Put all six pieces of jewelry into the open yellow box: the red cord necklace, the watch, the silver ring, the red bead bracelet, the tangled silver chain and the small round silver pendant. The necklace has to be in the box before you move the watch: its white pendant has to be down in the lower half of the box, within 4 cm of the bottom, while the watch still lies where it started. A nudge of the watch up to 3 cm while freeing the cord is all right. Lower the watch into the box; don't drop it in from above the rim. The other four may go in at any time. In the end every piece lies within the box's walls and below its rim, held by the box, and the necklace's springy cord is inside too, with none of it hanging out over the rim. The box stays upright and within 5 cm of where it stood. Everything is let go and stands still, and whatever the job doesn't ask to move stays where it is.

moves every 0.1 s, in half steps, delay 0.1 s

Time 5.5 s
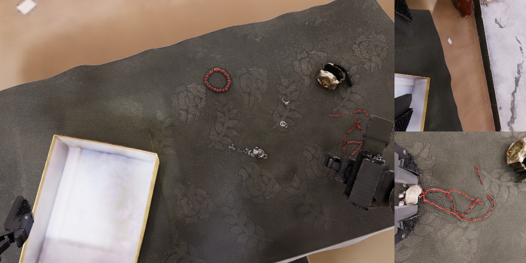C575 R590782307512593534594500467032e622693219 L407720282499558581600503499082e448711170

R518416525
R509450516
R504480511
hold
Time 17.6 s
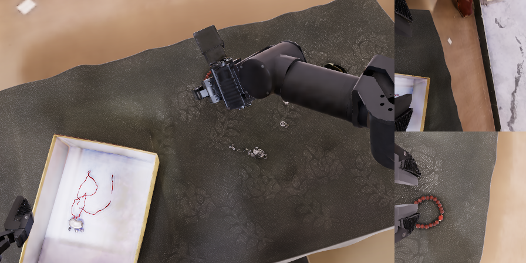C575 R508781355483593534590501543029e574673296 L407720282499558581600503499082e448711170

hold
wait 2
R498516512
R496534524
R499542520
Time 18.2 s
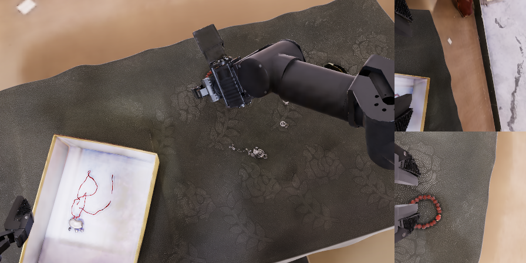C575 R506784357482592534590501544029e570674295 L407720282499558581600503499082e448711170

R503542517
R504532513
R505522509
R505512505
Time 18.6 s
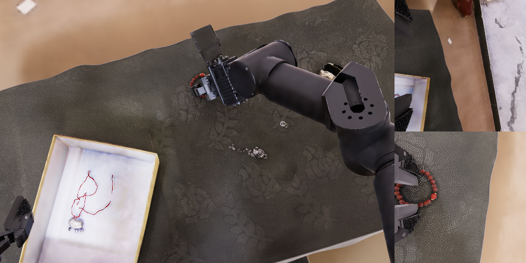C575 R506790361482592534590501544029e563676294 L407720282499558581600503499082e448711170

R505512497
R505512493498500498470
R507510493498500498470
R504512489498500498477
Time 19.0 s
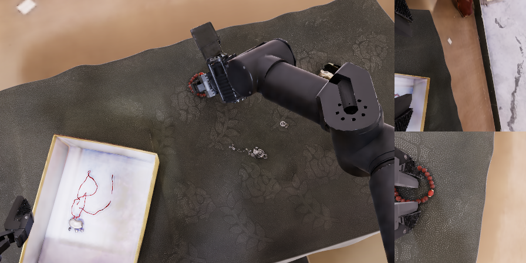C575 R506789363483592535590500543006e561677294 L407720282499558581600503499082e448711170

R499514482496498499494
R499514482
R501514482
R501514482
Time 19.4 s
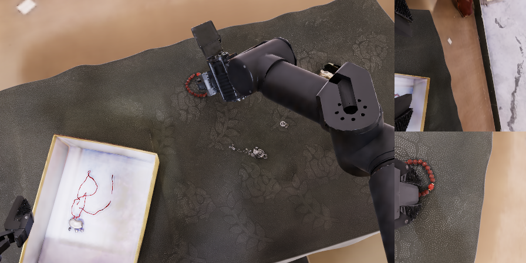C575 R506789363483592535590500543000e561676294 L407720282499558581600503499082e448711170

R501498482
R500484480
R500462488
R496442499
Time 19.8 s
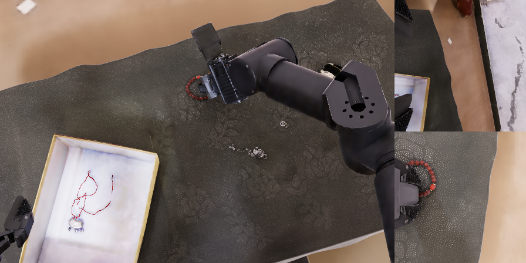C575 R507786360484593533590500544000e564675295 L407720282499558581600503499082e448711170

R493458503
R492486499
R499500496
hold
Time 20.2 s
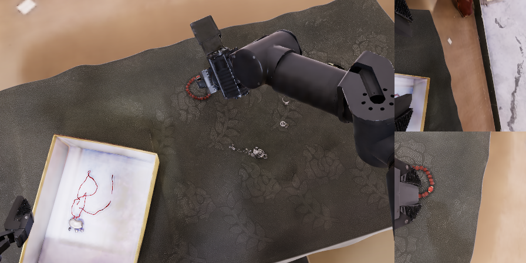C575 R506781360483593534590500544000e568672296 L407720282499558581600503499082e448711170

hold
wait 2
R503508496500500500514
R507514493500500500513
R510522492500500500524
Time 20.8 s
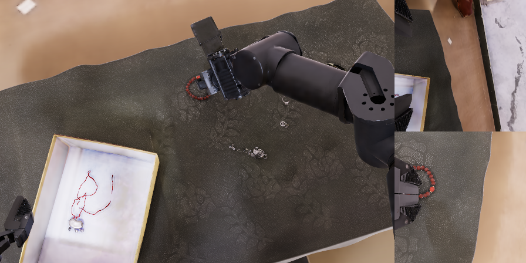C575 R507782359483593533590500544008e568673296 L407720282499558581600503499082e448711170

R509524493502500500518
R504532501502500498515
R501538508500500500508
R496530510
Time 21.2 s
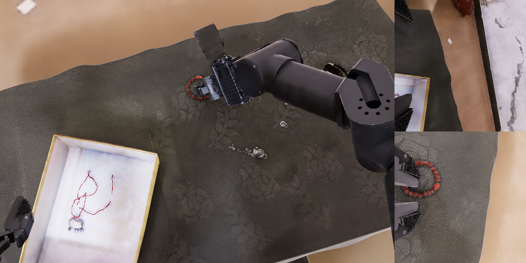C575 R507789359483593533590501544027e567675295 L407720282499558581600503499082e448711170

R504520511
R501510508
R499504506
R499502504502500498471
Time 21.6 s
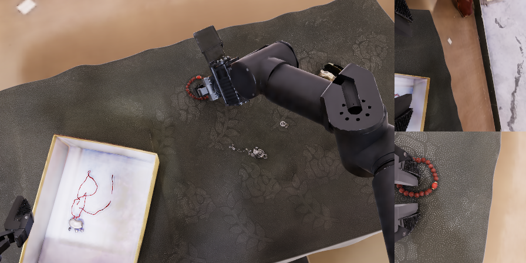C575 R508791360483593533590501543028e563677294 L407720282499558581600503499082e448711170

R498500502500500498471
R500500500500500500479
R500500500500500500493
R504500501500500500494
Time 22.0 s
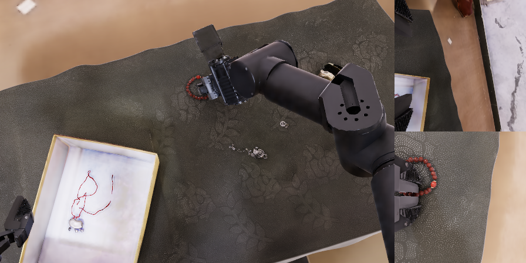C575 R508791360484593534590500543006e563677294 L407720282499558581600503499082e448711170

R502500500500500500494
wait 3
R500478500
R498458500
R491448505
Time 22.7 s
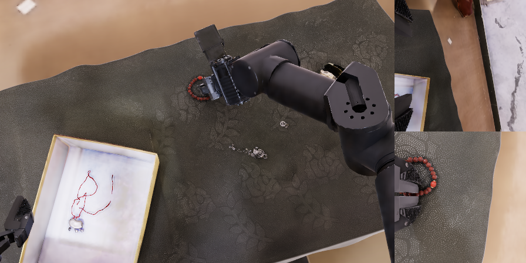C575 R509787360485593533591499542005e565675295 L407720282499558581600503499082e448711170

R487452502
R492472501
R494488501
R496498499
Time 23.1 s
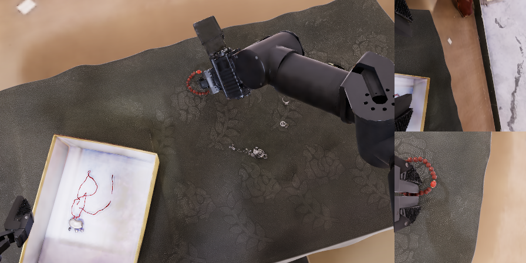C575 R508782360484593534590500543005e569672296 L407720282499558581600503499082e448711170

hold
hold
R484480477500488502495
R468460452497478504495
R453446435495470507495
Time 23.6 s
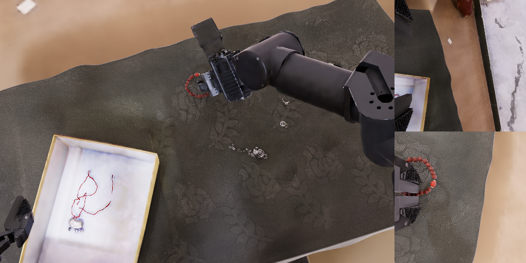C575 R505778355481593531587501549005e572670297 L407720282499558581600503499082e448711170

R446440426495468507495
R453446433497472506495
R457456442497476506495
R463466447495478505495
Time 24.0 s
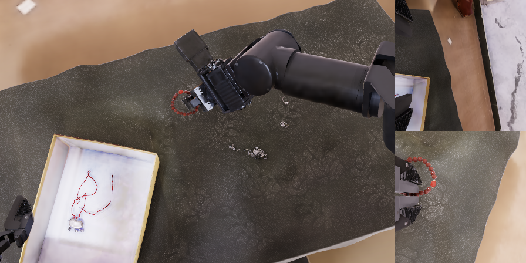C575 R496768341471593523575507565005e577665298 L407720282499558581600503499082e448711170

R464468449497478504495
R465470447497480504495
R463474445497480506495
R461480442497480506495
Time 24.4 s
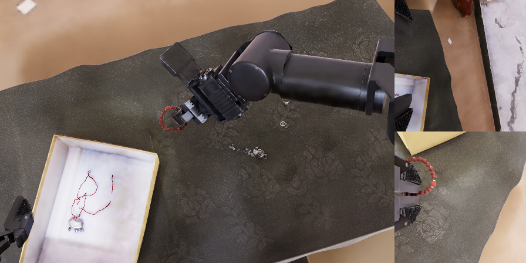C575 R489763330466593516565511575005e577662299 L407720282499558581600503499082e448711170

R463482443497478504495
R460486440495478503495
R460488440497480504495
R462494441497480504495
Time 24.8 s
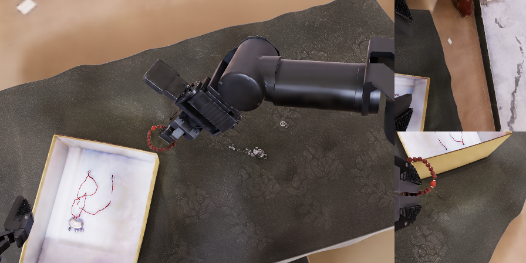C575 R481760319462592508553515583005e575662300 L407720282499558581600503499082e448711170

R462496439495480503495
R462498439497480504495
R462500439497480504495
R460500436495482503495
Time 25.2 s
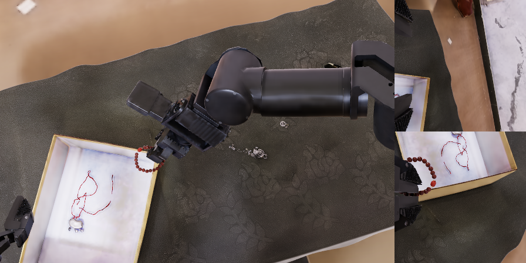C575 R474759307459591500541518590005e571662300 L407720282499558581600503499082e448711170

R462502437497482504495
R462502437497480504495
R463502435495480503495
R462500437495482503495
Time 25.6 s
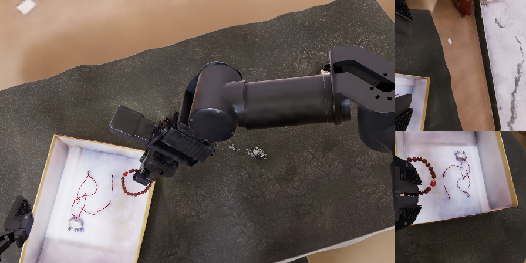C575 R466759294457590492528521594005e565663299 L407720282499558581600503499082e448711170

R464502439497482504495
R464508439497482504495
R464512439495482503495
R463522445498484502495
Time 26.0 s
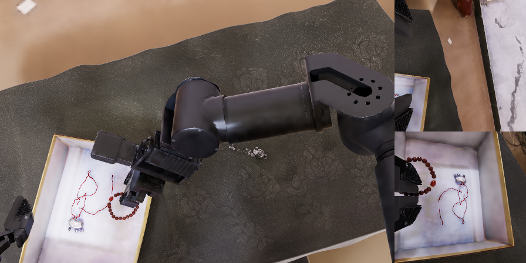C575 R459760282456588484515525596005e558665298 L407720282499558581600503499082e448711170

R464530451498486502495
R468546460498490502495
R474558473500494502495
R481564482
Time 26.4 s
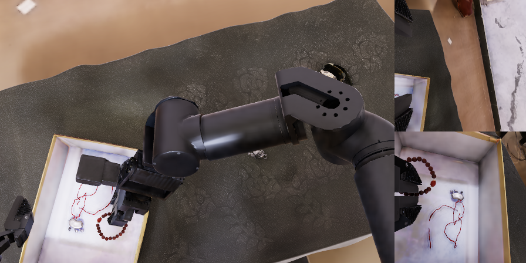C575 R452768274456588480507525597005e550670295 L407720282499558581600503499082e448711170

R484568487
R485566491e475546467
R485562491e478546466
R488548490
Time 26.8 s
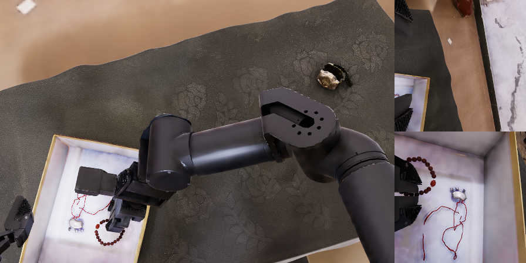C575 R449781272456588480506525597005e545677290 L407720282499558581600503499082e448711170

R487538494
R494520499500500500519
R498508498500500500519
R498500500500500500516
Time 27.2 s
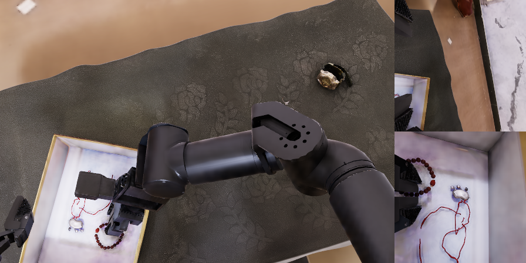C575 R448786271456588480507526596016e542681286 L407720282499558581600503499082e448711170

R498500500500500500507
hold
hold
hold
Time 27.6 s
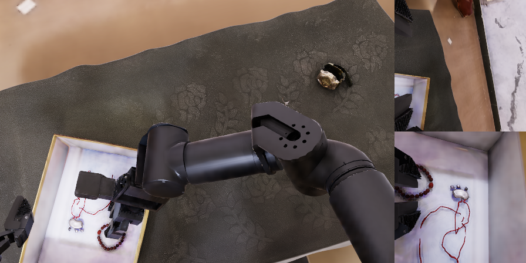C575 R448786271456588480507526596022e544679288 L407720282499558581600503499082e448711170

hold
R515470507500500500509
R530438513500502498509
R544414528504504499516
R548402527504502499512e573466537
R564408531502502498512e580466532
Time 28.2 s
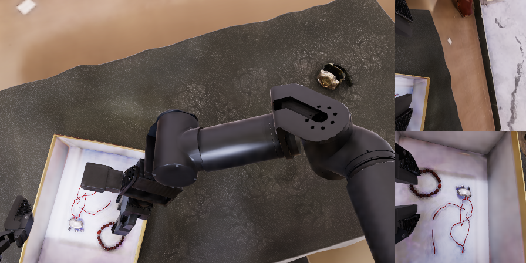C575 R457772275459589482510524597037e554674293 L407720282499558581600503499082e448711170

R566412532502504500508
R579424538504502499506
R581428536504502499500
R575438535
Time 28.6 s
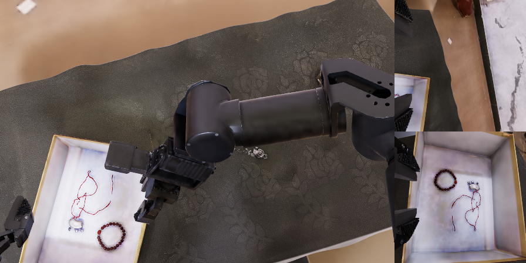C575 R473756283459590485513523597044e569666298 L407720282499558581600503499082e448711170

R564446529502502498500
R536468516
R509488508
hold
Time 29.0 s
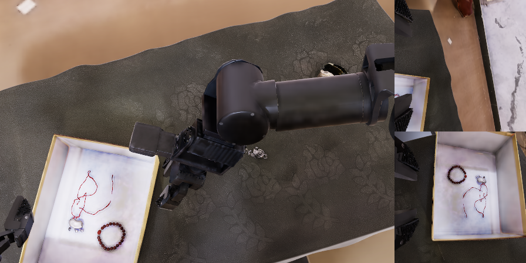C575 R481749286460590486514522597045e580661299 L407720282499558581600503499082e448711170

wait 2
R521516518502504498500e517502497
R576558564509514493500e553508487
R648606603515526484500e594514472
R713630606516532478500e615514457
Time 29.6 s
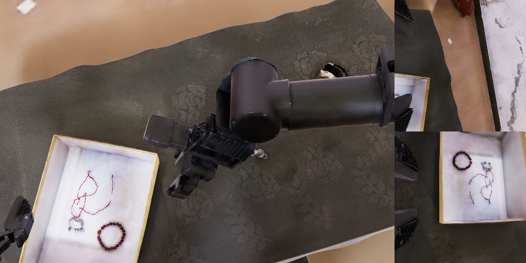C575 R496760299463593496524513596045e589662296 L407720282499558581600503499082e448711170

R739626584514530476500e619506446
R723602549510522477500e599502446
R647564518505512485500e561500462
R560526502501506494500e525498484
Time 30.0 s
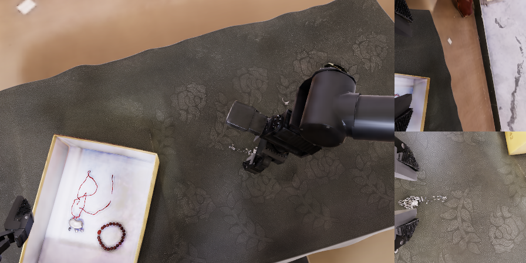C575 R538780312478597509540500592045e607663288 L407720282499558581600503499082e448711170

R508504499
hold
hold
hold
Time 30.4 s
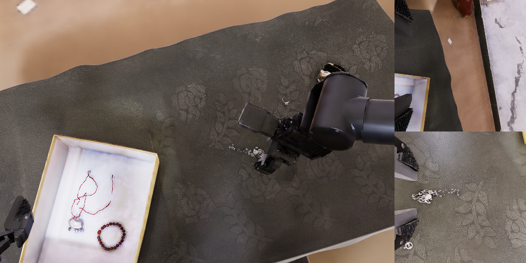C575 R539781312478597510541500591045e609664287 L407720282499558581600503499082e448711170

hold
R497520504
R495540505
R496548501
R498546502
R497534504
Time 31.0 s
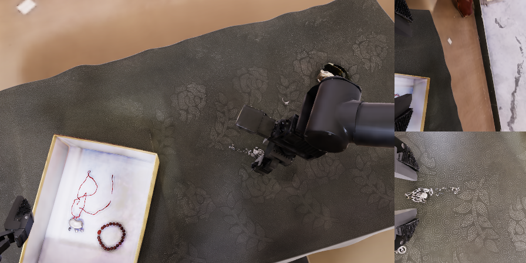C575 R538789314478597510541500591045e606666287 L407720282499558581600503499082e448711170

R498522502
R498512502
R498508500
R500506498500500500461
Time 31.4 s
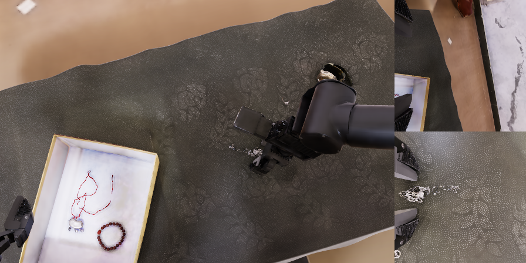C575 R538792314478597510541500591045e604668288 L407720282499558581600503499082e448711170

R500504498500500500461
R500502500500498500469
R501500494498498500482
R501500496500500500483
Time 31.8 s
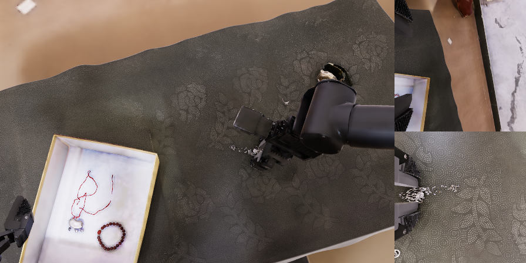C575 R538791314478597510541500591024e604668288 L407720282499558581600503499082e448711170

R501500496500500500483
R500486498
R500472498
R500452502
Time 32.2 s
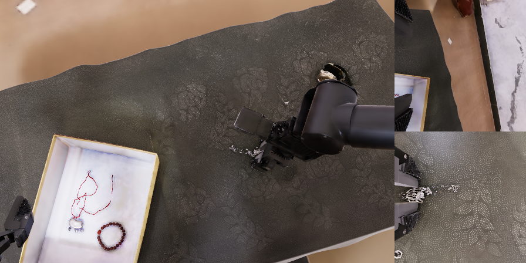C575 R538789313478597510541500591024e606667287 L407720282499558581600503499082e448711170

R498442502
R497462504
R497486504
hold
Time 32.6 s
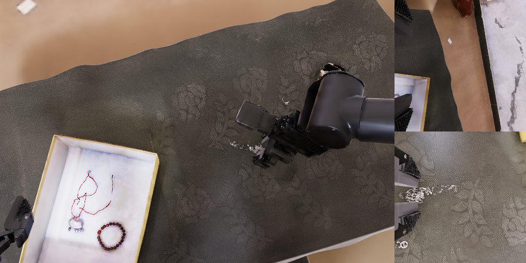C575 R538782314477597510541500591024e608663287 L407720282499558581600503499082e448711170

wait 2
R474482483499496504490
R449464467499494508490
R427448455498492514490
R420440449499490516490
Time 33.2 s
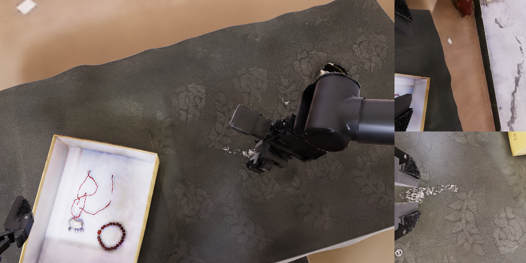C575 R529776308472596508538503592024e608662288 L407720282499558581600503499082e448711170

R427444453500490514490
R436452458500492512490
R441460463500492512490
R441466463498492512490
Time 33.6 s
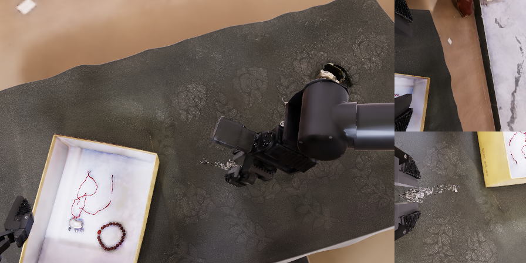C575 R516766299463593506532507594024e607662289 L407720282499558581600503499082e448711170

R441470465498494510490
R441470463500492510490
R440474461500492512490
R440480459498494512490
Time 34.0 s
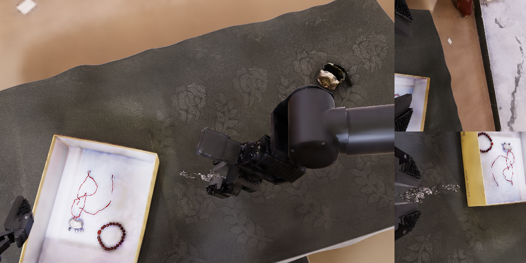C575 R505760292457590503527509596024e604663290 L407720282499558581600503499082e448711170

R439484457498494510490
R438486459498494510490
R439490457498494510490
R440494459498494510490
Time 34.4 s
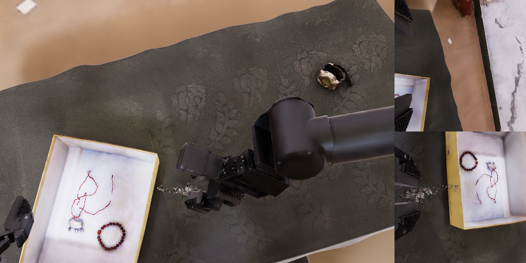C575 R493757284451587501522512597024e598666292 L407720282499558581600503499082e448711170

R439496455498492510490
R440498461498494510490
R440500461498496510490
R439502463498496510490
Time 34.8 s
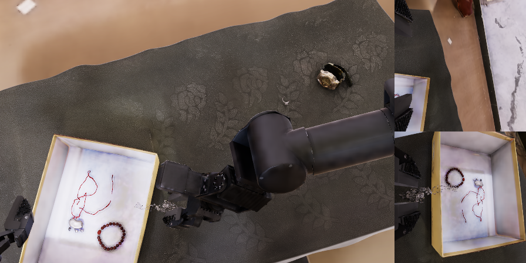C575 R481756275445583498517514597024e590670293 L407720282499558581600503499082e448711170

R440502459498494510490
R440502461499494508490
R440504461499494508490
R439508463499496508490
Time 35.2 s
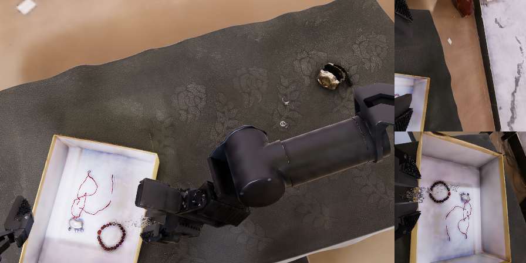C575 R468756267440579494511516598024e581676293 L407720282499558581600503499082e448711170

R441516465499496508490
R441522467499496506490
R442532474499498504490
R441536476499498504490
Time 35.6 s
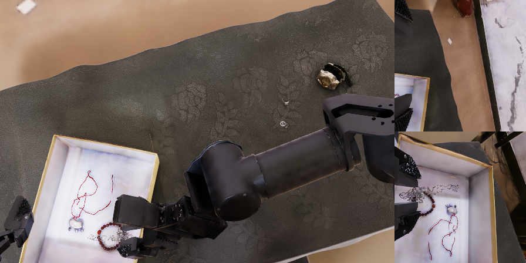C575 R456760261436576492508517598024e571681291 L407720282499558581600503499082e448711170

R449546481
R451550487
R455554492
R454556494
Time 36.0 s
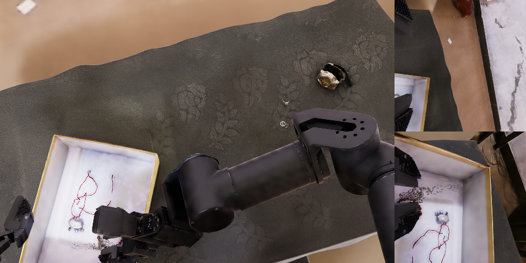C575 R446769258435576491507517598024e560687287 L407720282499558581600503499082e448711170

R454558494
R456558494
R460552495e462530463
R466546496e466528462
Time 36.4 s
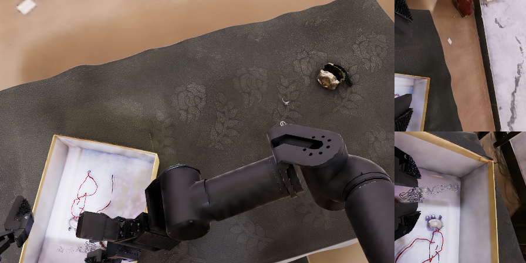C575 R436780256435576492507517598024e551691281 L407720282499558581600503499082e448711170

R472538495
R474532497
R486518500500500502515
R496506497500500502515
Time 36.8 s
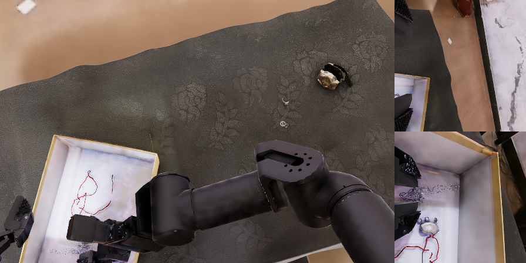C575 R432786256435575491507517598024e546694276 L407720282499558581600503499082e448711170

R500502500500500500512
R500502500500500500506
hold
hold
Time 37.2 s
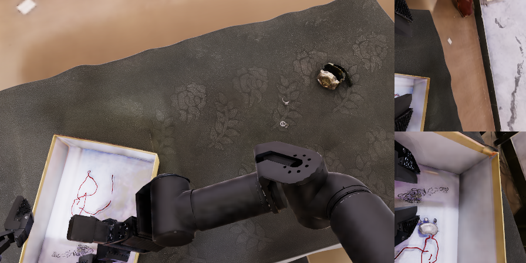C575 R432786256435575491507518598037e545695276 L407720282499558581600503499082e448711170

hold
hold
R518478501500502498500
R538454505500504498500
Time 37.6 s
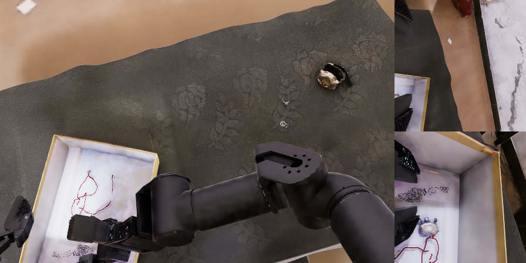C575 R433785256436576492508517598037e548694277 L407720282499558581600503499082e448711170

R553432511500504498494
R559420508498506498494
R563418513498506498492e574482529
R564420519500504498495
